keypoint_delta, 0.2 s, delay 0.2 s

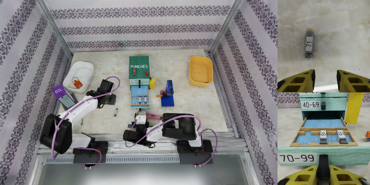R -8 894 358, -2 17 99, 100 0 2, 12. L -199 872 445, 5 89 44, 99 1 -14, 28. Camera 957, -2 87 49, 100 2 0

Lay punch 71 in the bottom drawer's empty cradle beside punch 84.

R500500500512500500488500500 L461538513517490512509491520
